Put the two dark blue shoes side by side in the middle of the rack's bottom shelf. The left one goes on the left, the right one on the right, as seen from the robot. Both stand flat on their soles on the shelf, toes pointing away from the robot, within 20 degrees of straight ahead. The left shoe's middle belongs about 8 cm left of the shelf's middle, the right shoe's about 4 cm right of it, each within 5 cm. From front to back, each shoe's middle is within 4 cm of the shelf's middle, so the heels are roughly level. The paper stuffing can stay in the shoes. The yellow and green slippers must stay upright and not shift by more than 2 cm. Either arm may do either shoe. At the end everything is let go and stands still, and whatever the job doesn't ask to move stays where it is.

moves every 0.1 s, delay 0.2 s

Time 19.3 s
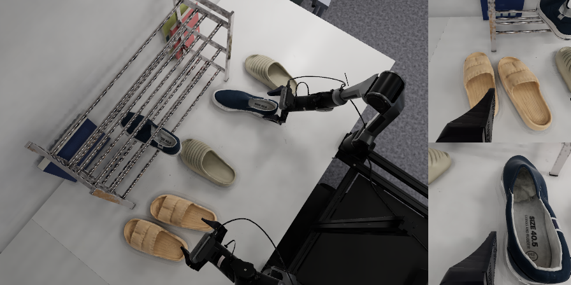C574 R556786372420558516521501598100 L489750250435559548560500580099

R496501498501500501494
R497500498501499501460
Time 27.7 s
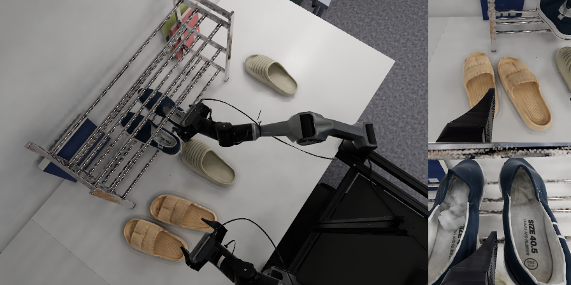C574 R475769353431557545555500584098 L489750250435559548560500580099

R527466471
R528466470
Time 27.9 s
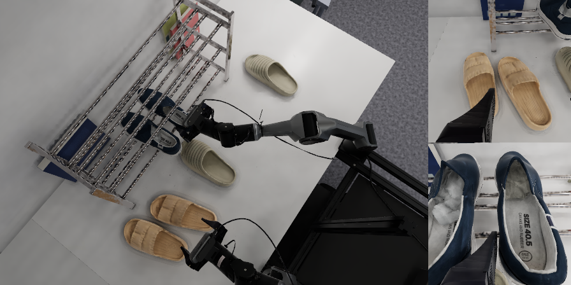C574 R479769352433558546556499583098 L489750250435559548560500580099

R527471473
R524478480499500501500
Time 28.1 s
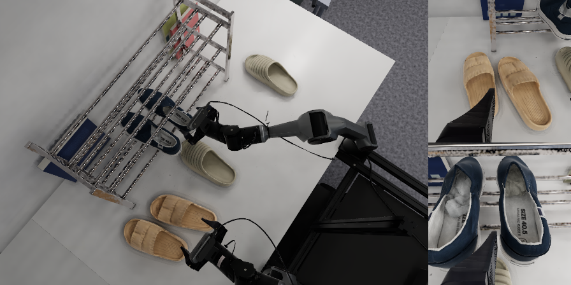C574 R483764348432557546555499583098 L489750250435559548560500580099

R516486488
R513488490
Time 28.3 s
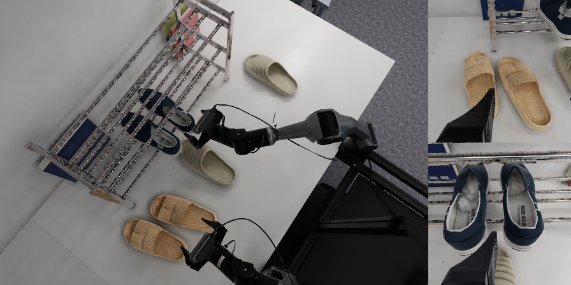C574 R487760344431557545554500584098 L489750250435559548560500580099

R513489491
R513489490
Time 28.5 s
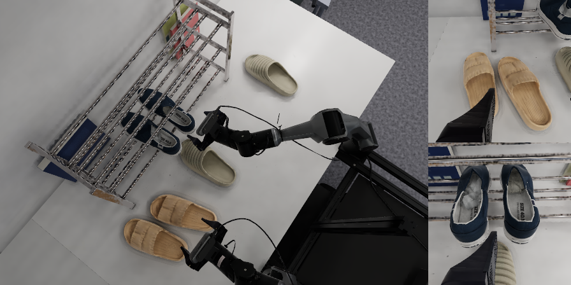C574 R490758342431557545555500584098 L489750250435559548560500580099

R511489490
R509490492
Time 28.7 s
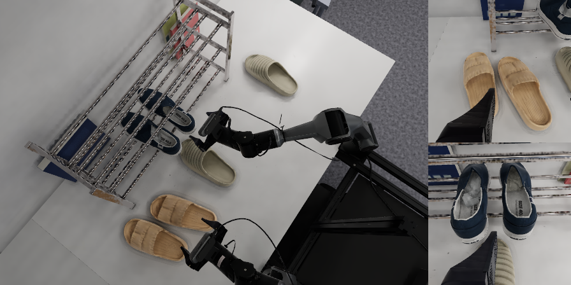C574 R492757341431557545555500584098 L489750250435559548560500580099

R509491493
R508491493
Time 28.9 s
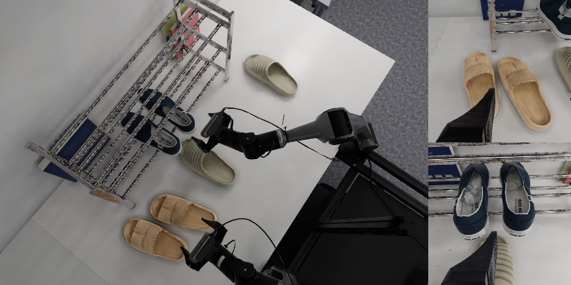C574 R494756340431557545555500584098 L489750250435559548560500580099

R508491493
R507491493
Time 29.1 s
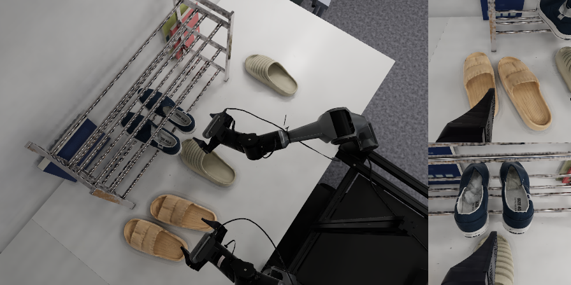C574 R495756339431557545555500584098 L489750250435559548560500580099

R505493495
R503494496
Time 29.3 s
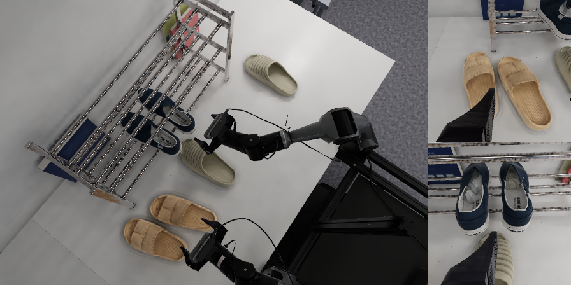C574 R496755338431557545555500584098 L489750250435559548560500580099

R502494497
R501494498
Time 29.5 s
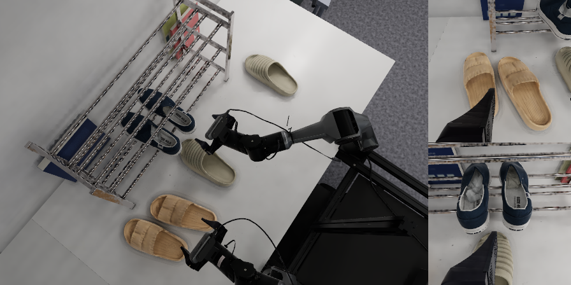C574 R497754338431557545555500584098 L489750250435559548560500580099

R501494498
R501495498
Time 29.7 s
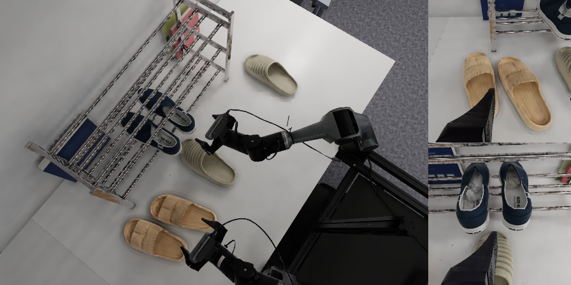C574 R497754338431557545555500584098 L489750250435559548560500580099

R501497498
hold
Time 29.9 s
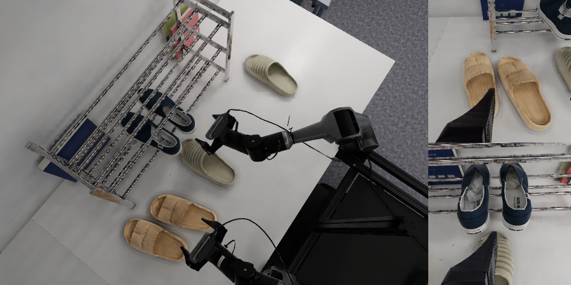C574 R497754337431557545555501584098 L489750250435559548560500580099

hold
hold
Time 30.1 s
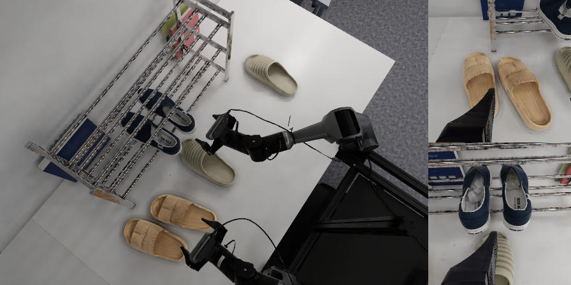C574 R497753337431556545555501584098 L489750250435559548560500580099

hold
hold
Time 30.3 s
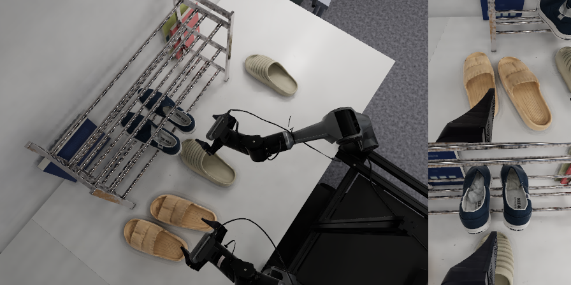C574 R497753337431556545555501584098 L489750250435559548560500580099

hold
hold
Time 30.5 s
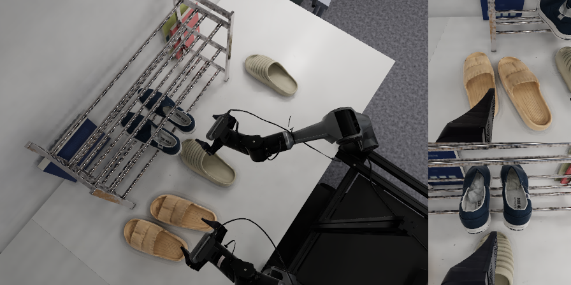C574 R497753337431556545555501584098 L489750250435559548560500580099

hold
hold
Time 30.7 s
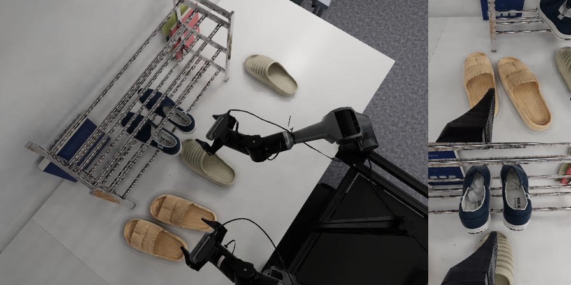C574 R497753337431556545555501584098 L489750250435559548560500580099

hold
hold
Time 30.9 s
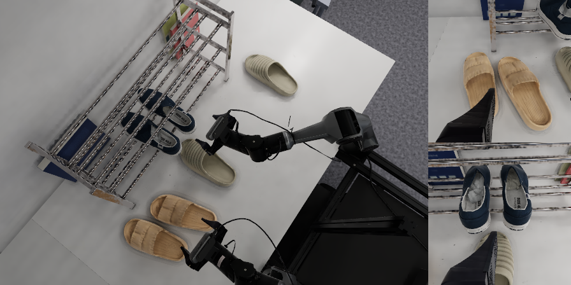C574 R497753337431556545555501584098 L489750250435559548560500580099

hold
hold
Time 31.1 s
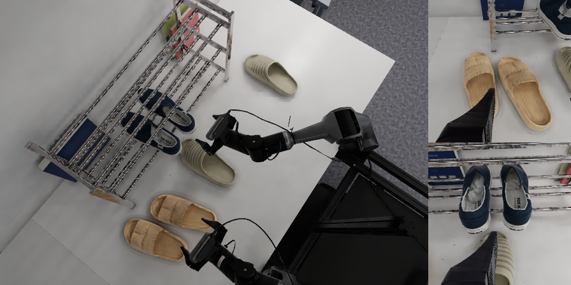C574 R497753337431556545555501584098 L489750250435559548560500580099

hold
hold
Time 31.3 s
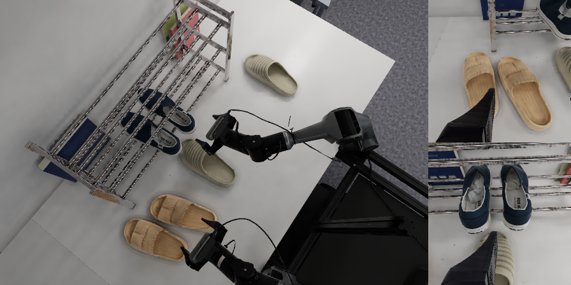C574 R497753337431556545555501584098 L489750250435559548560500580099

done
